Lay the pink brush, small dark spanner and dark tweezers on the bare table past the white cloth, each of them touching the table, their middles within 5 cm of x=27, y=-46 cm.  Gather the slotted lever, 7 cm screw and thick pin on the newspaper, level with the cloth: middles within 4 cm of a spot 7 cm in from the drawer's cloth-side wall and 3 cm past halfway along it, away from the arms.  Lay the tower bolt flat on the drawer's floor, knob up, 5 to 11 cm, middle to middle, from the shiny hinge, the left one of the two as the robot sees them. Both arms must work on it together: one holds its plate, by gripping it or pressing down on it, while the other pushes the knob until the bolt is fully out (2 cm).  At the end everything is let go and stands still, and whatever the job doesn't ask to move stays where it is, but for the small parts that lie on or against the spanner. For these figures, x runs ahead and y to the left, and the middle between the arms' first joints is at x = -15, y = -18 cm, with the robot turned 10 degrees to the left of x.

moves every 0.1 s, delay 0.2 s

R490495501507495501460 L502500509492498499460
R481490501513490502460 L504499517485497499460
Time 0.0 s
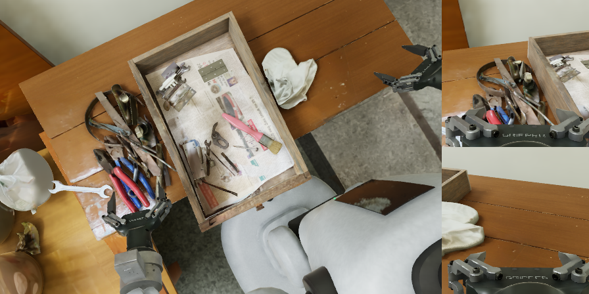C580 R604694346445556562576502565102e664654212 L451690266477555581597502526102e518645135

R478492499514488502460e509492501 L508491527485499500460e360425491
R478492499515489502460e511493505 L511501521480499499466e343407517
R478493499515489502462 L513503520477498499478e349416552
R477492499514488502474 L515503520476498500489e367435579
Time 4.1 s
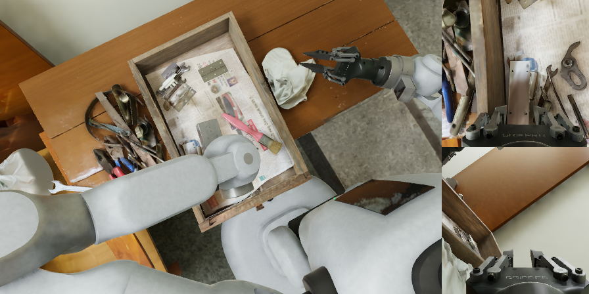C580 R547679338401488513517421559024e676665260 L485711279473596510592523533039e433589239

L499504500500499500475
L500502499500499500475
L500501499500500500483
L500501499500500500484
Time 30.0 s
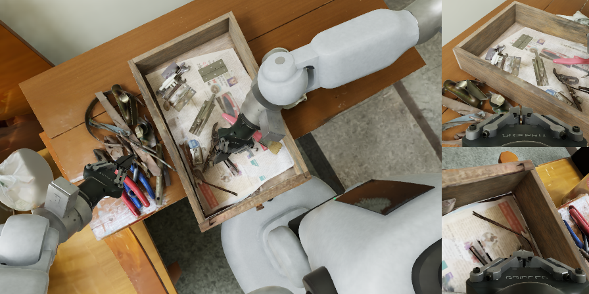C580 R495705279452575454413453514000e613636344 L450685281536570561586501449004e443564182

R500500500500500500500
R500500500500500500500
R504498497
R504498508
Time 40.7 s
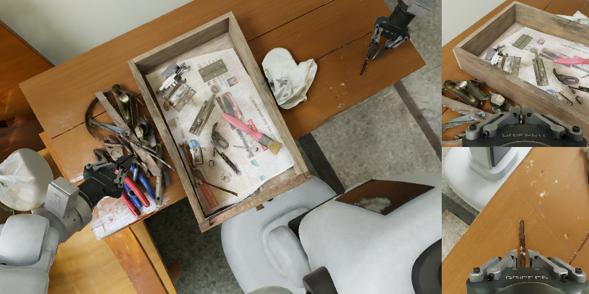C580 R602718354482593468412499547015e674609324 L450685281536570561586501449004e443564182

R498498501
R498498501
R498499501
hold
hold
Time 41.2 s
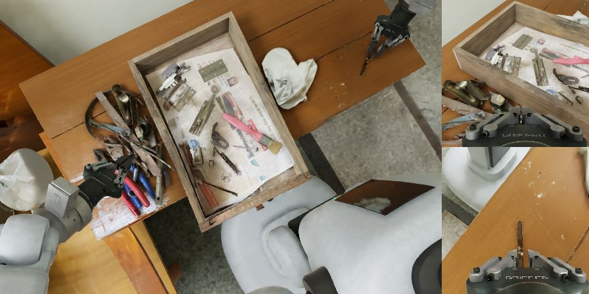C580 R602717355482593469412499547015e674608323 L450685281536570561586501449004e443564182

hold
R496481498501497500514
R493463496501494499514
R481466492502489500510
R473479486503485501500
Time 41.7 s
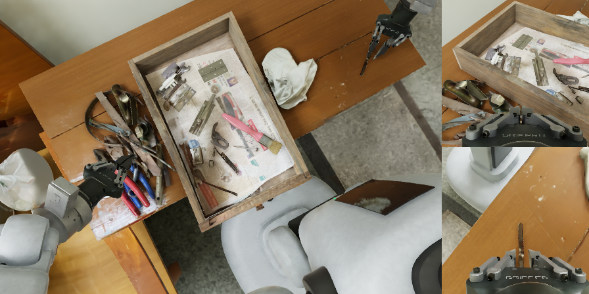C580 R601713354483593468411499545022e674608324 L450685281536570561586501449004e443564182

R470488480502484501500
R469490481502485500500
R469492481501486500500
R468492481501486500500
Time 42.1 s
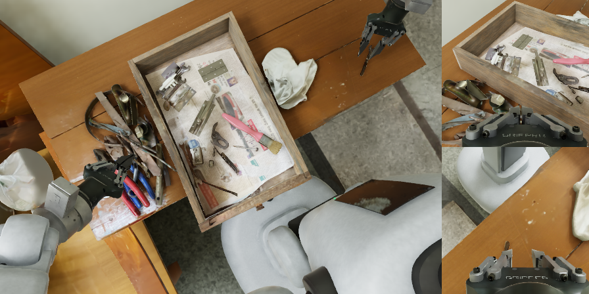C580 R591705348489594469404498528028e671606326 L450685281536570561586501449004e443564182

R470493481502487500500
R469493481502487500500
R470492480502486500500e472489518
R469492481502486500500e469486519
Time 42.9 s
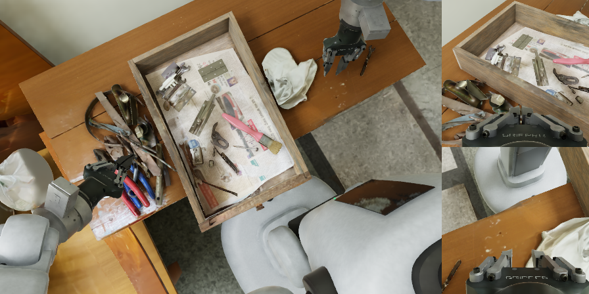C580 R566699332500596471400497491028e650601340 L450685281536570561586501449004e443564182

R469492481502486500500e458479513
R471493482502486500500
R471495482502487500500
R470495482502487500500
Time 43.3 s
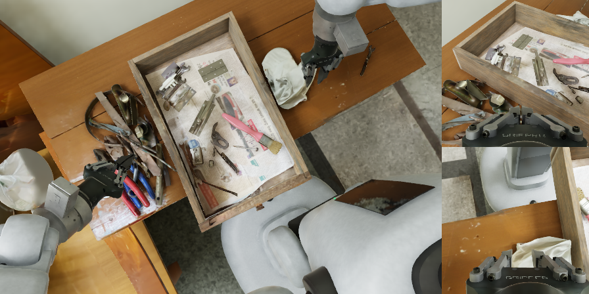C580 R554696324505596473404497472028e635596346 L450685281536570561586501449004e443564182

R469495482502487500500e453481504
R469496482501487500500e453478501
R471499484502487500500
R470501483502487501500
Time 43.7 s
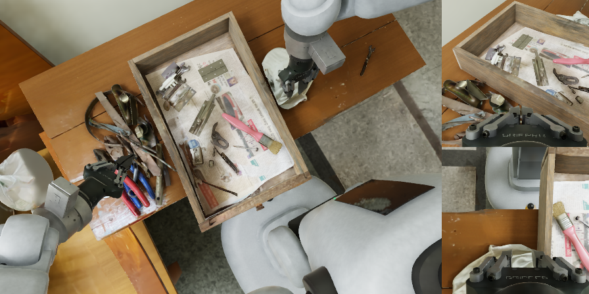C580 R542694316509597477411498455028e618592348 L450685281536570561586501449004e443564182

R469502481501486501500
R469504480501485501500e455493493
R472513482502486501500e458498492
R477520486502486501500
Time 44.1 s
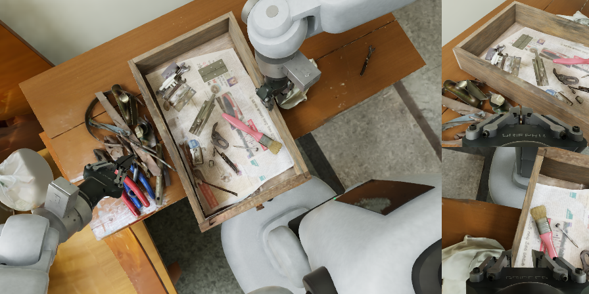C580 R530694308512597481421498438028e601590348 L450685281536570561586501449004e443564182

R485526488501487501500
R492526492501489500500
R497523494500492500500
R498514497500496500500
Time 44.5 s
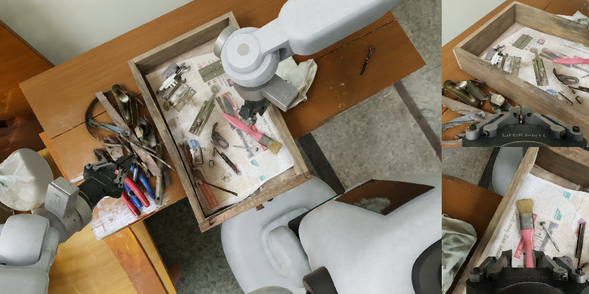C580 R522701303513598486435498424028e588592345 L450685281536570561586501449004e443564182

R499511498500498500500
R498511498500498500500e497515500
R499512497e497516500
R498510497500498500500
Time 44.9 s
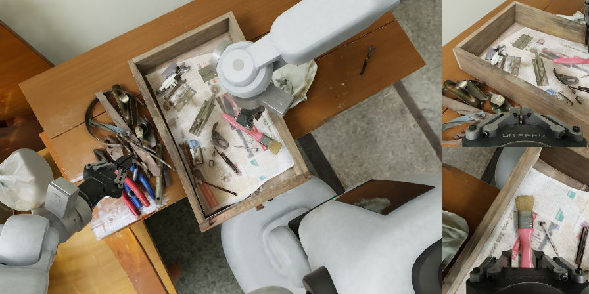C580 R520707302514598487440498420028e585597345 L450685281536570561586501449004e443564182

R498507499
R499507498
R499507499
R499507499500499500500
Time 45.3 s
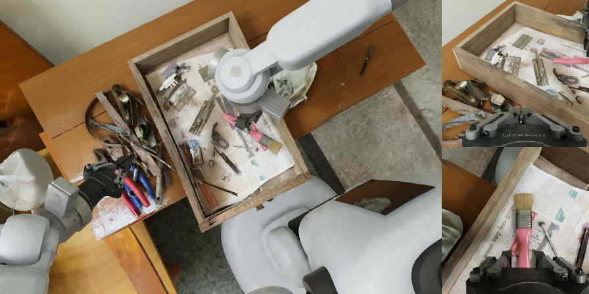C580 R520710301514598488442498419028e583601345 L450685281536570561586501449004e443564182

R499507500
R500505499
R501503499e501507500
Re501506501
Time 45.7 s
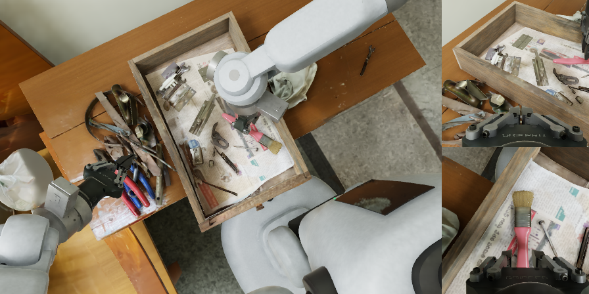C580 R519713301514598488442498418028e583602345 L450685281536570561586501449004e443564182

hold
hold
hold
R499505501
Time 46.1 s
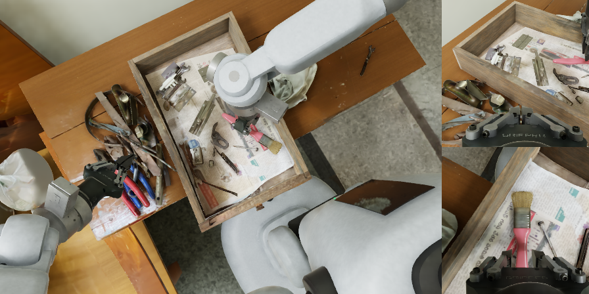C580 R519713300514598488442498418028e583604345 L450685281536570561586501449004e443564182

R498508501
R498509499
R499508498
R500507499
R500507499
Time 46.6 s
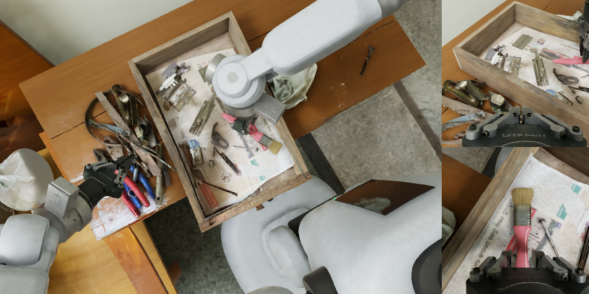C580 R518716301514598488442498418028e582606344 L450685281536570561586501449004e443564182

R500506499
R500505499e501510500
R500504500e502509500
R500503499499500500472
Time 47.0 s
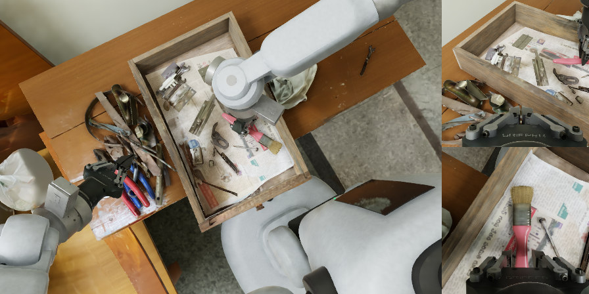C580 R518718300514598488443498418028e582607344 L450685281536570561586501449004e443564182

R500501500500500500472
R500501500500500500482
R500501500500500500483
R500501500500500500483
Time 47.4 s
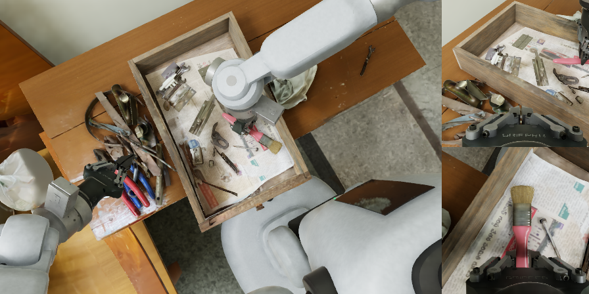C580 R518719300514598488443498418018e582609344 L450685281536570561586501449004e443564182

R500501500500500500483
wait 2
R500493500
R500485500
R499473500500503500490
R499466500500505500490
R500457503500508501490
R502451504501510501490
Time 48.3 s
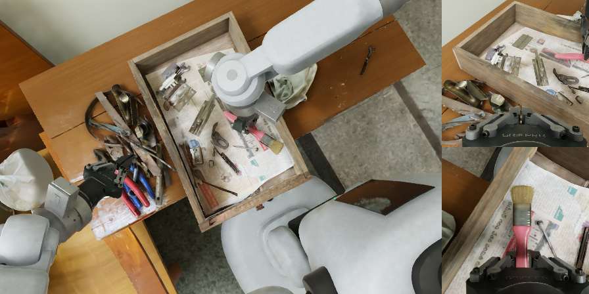C580 R519712300515598487440498420018e584605345 L450685281536570561586501449004e443564182

R510459512501512501490
R517470516500513501490
R526484522500515500490e534474504
R527492522501514500490e534475502
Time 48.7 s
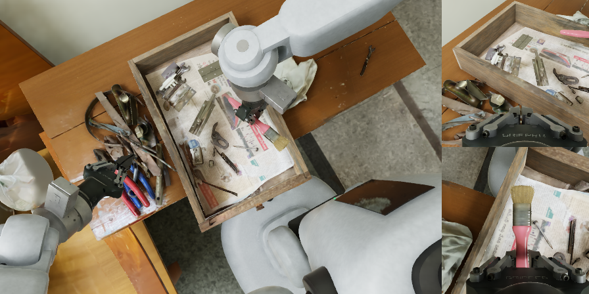C580 R521695303512598485428498430018e591594346 L450686281536570561586501449004e443564182

R530498525501513499490
R530500522500513499490
R529500523500514500490
R529500522499513500490e537490498
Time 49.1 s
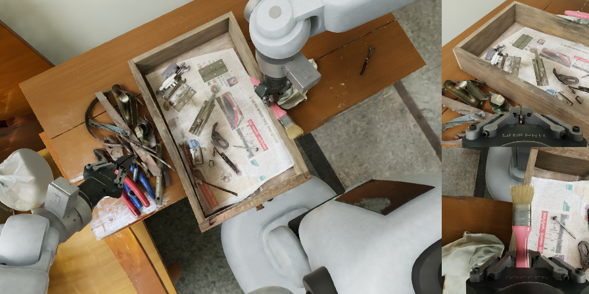C580 R531692312509598483416498446018e605587347 L450686281536570561586501449004e443564182

R529500522499513500490e536489496
R529500523500513500490
R529502522500514500490
R529503522500514500490
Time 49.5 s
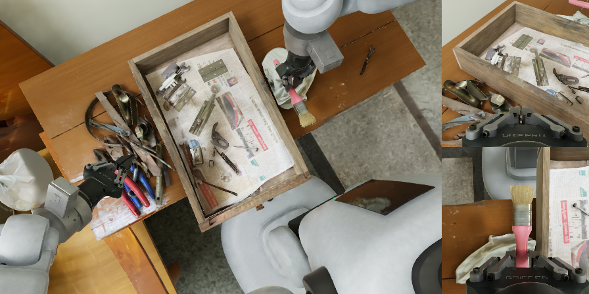C580 R542692322505598481407498463018e620585347 L450686281536570561586501449004e443564182

R528505522500514500490
R528506522500514500490
R528508521500513500490
R527509522500513500490
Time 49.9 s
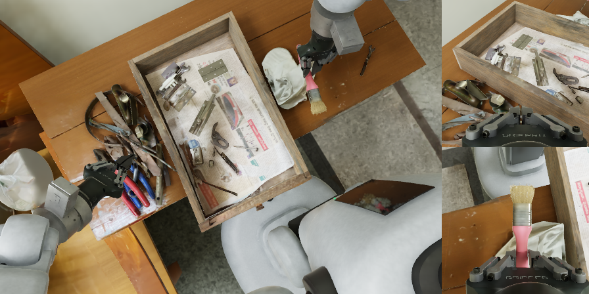C580 R553694331501598481402498482018e635586344 L450686281536570561586501449004e443564182

R527510522500514500490
R527511522500514500490
R528512522499514500490
R527512522499514500490
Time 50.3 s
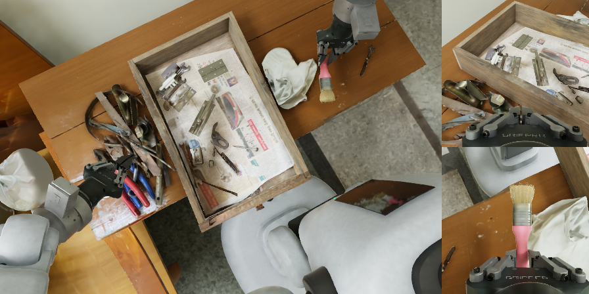C580 R564698340498598481400498501018e647589341 L450686281536570561586501449004e443564182

R527511522500514500490
R528511522500514500490
R528512522500514500490
R528512522500515499490
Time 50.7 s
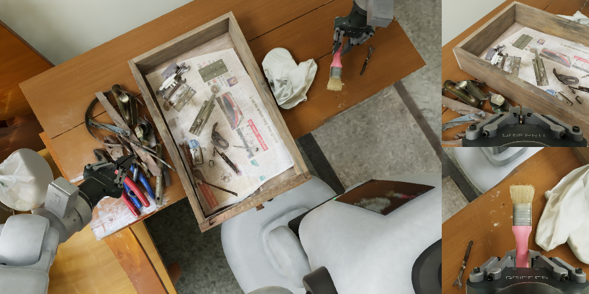C580 R574702350494598482402498520018e656592337 L450686281536570561586501449004e443564182

R526515520500514499490
R524519519500514500490
R517525513499511500490
R511525507499507500490
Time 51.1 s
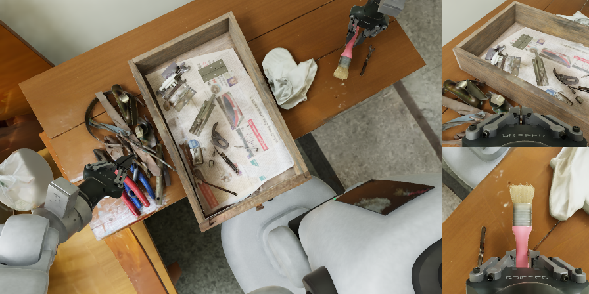C580 R585707359491598484408498539018e662594333 L450686281536570561586501449004e443564182

R506522503500504500490e500513501
R504517502e500512501
R501514500
R499508501
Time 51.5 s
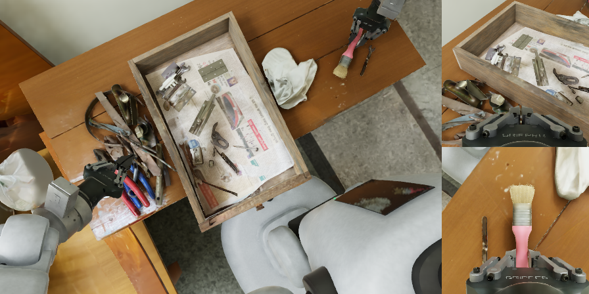C580 R589716362489598484412498547018e663598333 L450686281536570561586501449004e443564182

R499506500
R499506500
R500503500499500500514
R500500500499500500507
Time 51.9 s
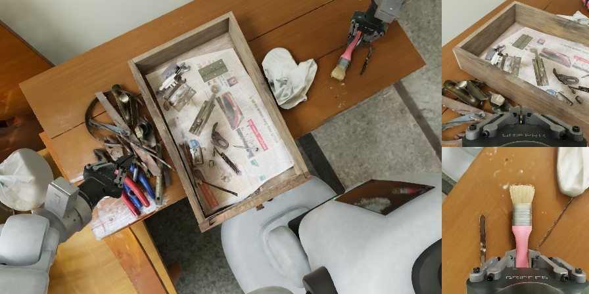C580 R589720362489598485412498547018e663600333 L450686281536570561586501449004e443564182

R500499500500500500505
R500498499
R500492499
R500488500
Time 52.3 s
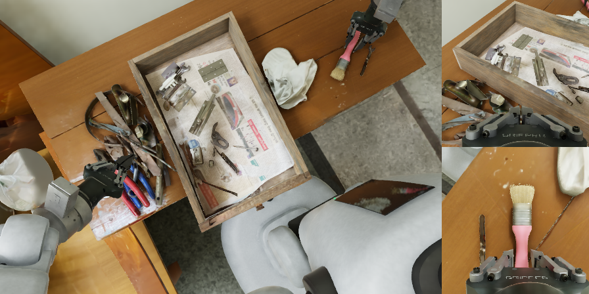C580 R589720362489598484412498547025e662600334 L450686281536570561586501449004e443564182

R498491500
R498496500
hold
hold
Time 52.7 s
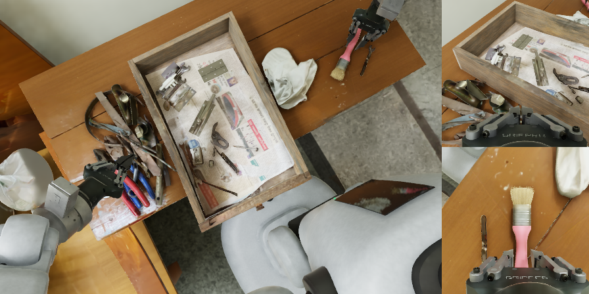C580 R589717362489598484412498547025e663599333 L450686281536570561586501449004e443564182

hold
R497482497500503500489
R494465495500506500489
R483468490501509501492
R477480483500511500500
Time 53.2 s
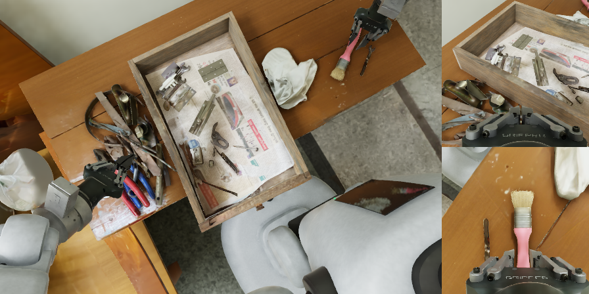C580 R589713361489598484414499550019e664598332 L450686281536570561586501449004e443564182

R475488477499510500500
R473490478500509500500e497504503
R472492477501509501500e496506504
R472493475500509501500
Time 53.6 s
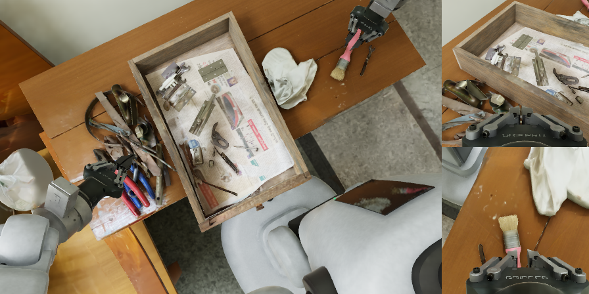C580 R581705355487598486423499564014e665597331 L450686281536570561586501449004e443564182

R473493476500509500500
R473493477500508500500
R473493476500508500500
R474493476500509500500
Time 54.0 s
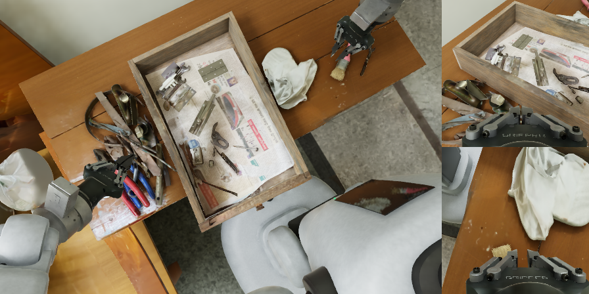C580 R570702347485598489434498575014e662598333 L450686281536570561586501449004e443564182

R473493476500509501500
R473493477500509501500
R474493477500509500500
R481493484502508497500
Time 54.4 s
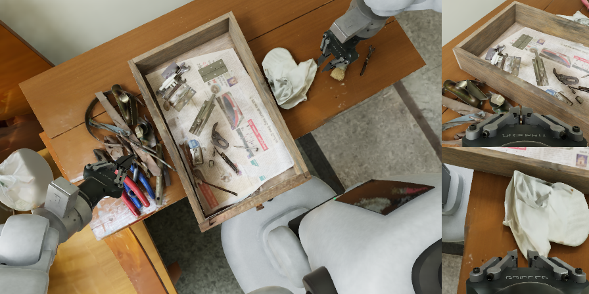C580 R559699337482598490446499584014e656595337 L450686281536570561586501449004e443564182

R481494483502508498500
R479495481502509499500e453456498
R479496480501509499500e453463496
R479496480501508498500
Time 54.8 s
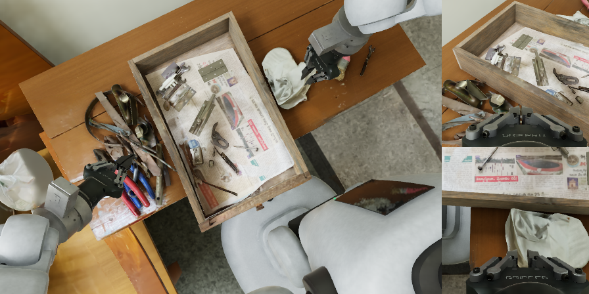C580 R548695329480598492459499591014e637573340 L450686281536570561586501449004e443564182

R478497479501509499500
R475498477501509500500e462487498
R476500476501508500500e459487496
R475500477501508500500
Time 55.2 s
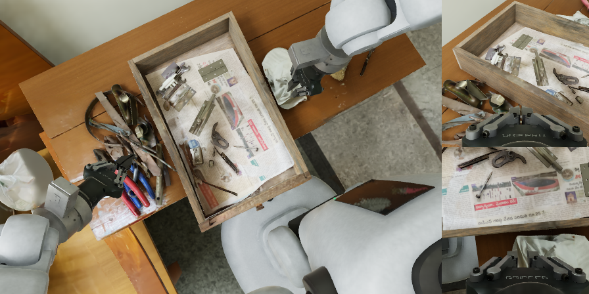C580 R539694320481598496473499596014e622564339 L450686281536570561586501449004e443564182

R476502476501509500500
R476505475500509500500e455490491
R479510474500508500500e452492489
R481514479502508499500
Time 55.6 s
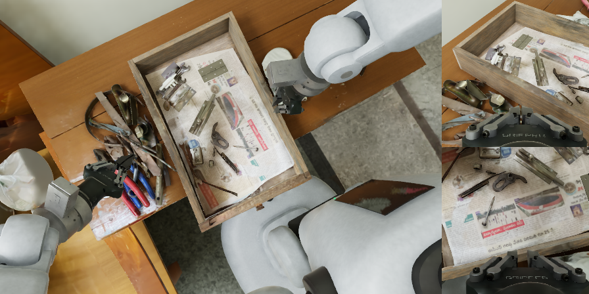C580 R529694310480598499488499599014e606561338 L450686281536570561586501449004e443564182

R484519477501509499500
R486522477500509500500
R489524481500508500500e478534511
R492521485500506500500e487539515
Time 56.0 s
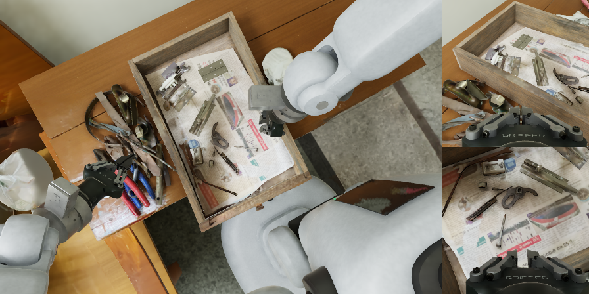C580 R522700301481598502502498600014e590562335 L450686281536570561586501449004e443564182

R492518485499505500500
R495510492499503500500
R497509496e502526510
R497510498500502500500e506531513
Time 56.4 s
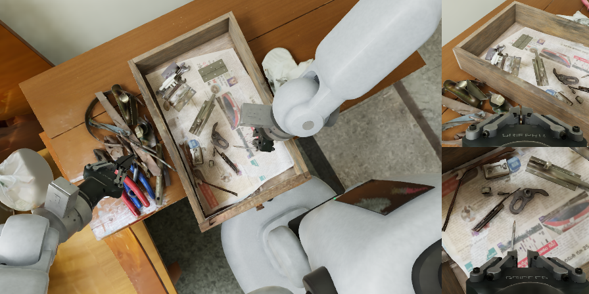C580 R519707296481598504510498599014e583574339 L450686281536570561586501449004e443564182

R497511495
R497508496
R497507499e503520506
R499507499500501500500e506523508
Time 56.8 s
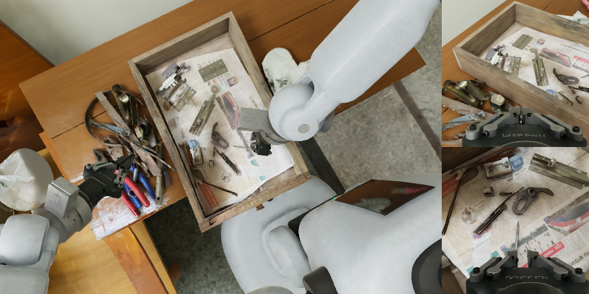C580 R518711294481598504512499599014e584583342 L450686281536570561586501449004e443564182

R498506498
R498506499500502500500
R498506500
R499504499e502514503
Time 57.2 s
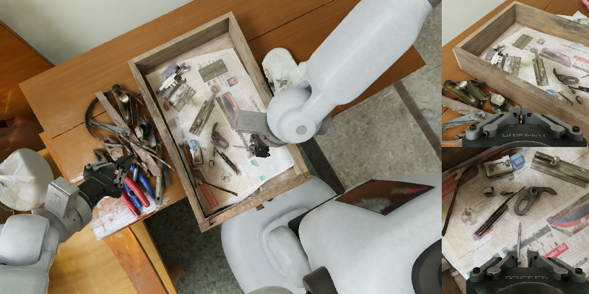C580 R517713294481598504513499599014e585589344 L450686281536570561586501449004e443564182

R500502500e504511503
hold
hold
hold
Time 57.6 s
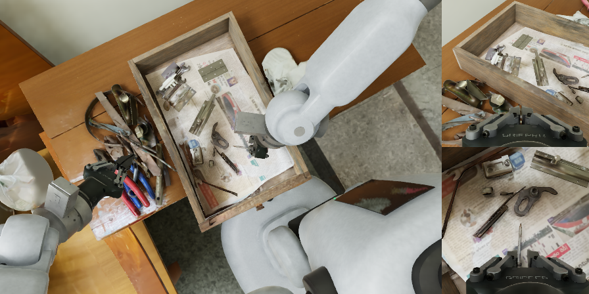C580 R517715294481598504514499599014e585592344 L450686281536570561586501449004e443564182

hold
R501504499500502500500
R501506497500504500500
R503507496500504500500
R502507497e505520504
R503507498e507522505
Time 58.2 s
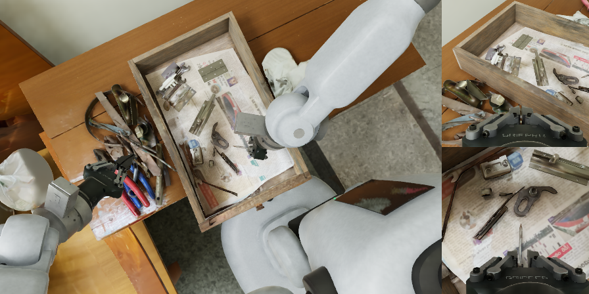C580 R517716293481598505518499598014e585594345 L450686281536570561586501449004e443564182

R501506498
R500504500
R500503500
R500503500500500500486e504511502
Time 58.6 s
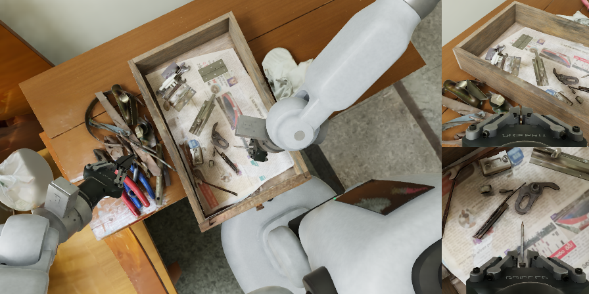C580 R517718292481598505519499598014e586600346 L450686281536570561586501449004e443564182

R500503500500500500486e505512502
R500502500500500500493
R501503500
R501503500
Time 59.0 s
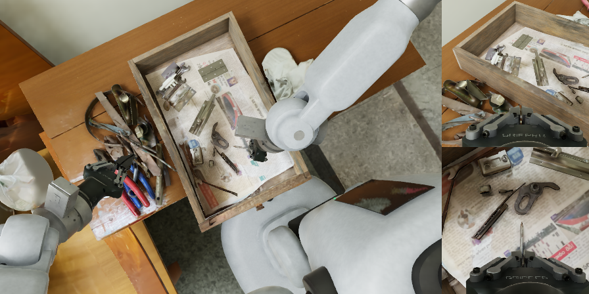C580 R517719293481598505519498598004e587602346 L450686281536570561586501449004e443564182

R501502500
R501502500
R501502500
R501502500
R501502500
R501502500
R501502500
R501495501
R501487501
R498474509500503500496
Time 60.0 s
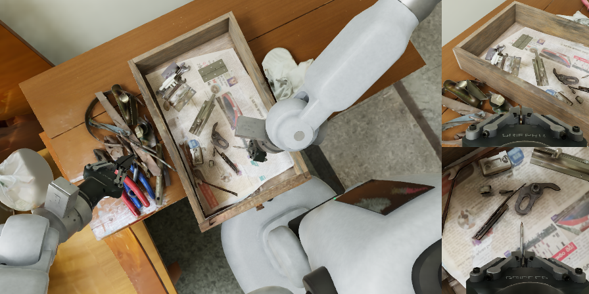C580 R517719292481598505519498598004e588602346 L450686281536570561586501449004e443564182

R495467515500505500496
R490476526501508501496e516489503
R489489532501509501496e514499503
R490498535500510500496
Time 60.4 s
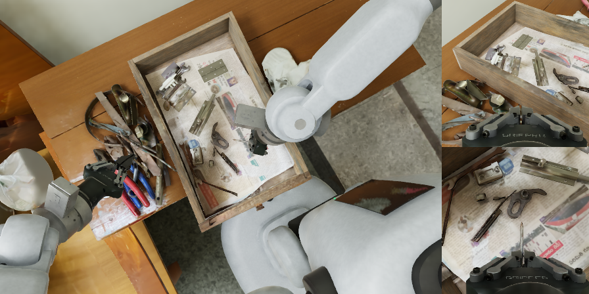C580 R516709297482598506524498597004e591596347 L450686281536570561586501449004e443564182

R489500535500510500496
R488501535500511500496
R488502535500511500496
R491512527500508500496
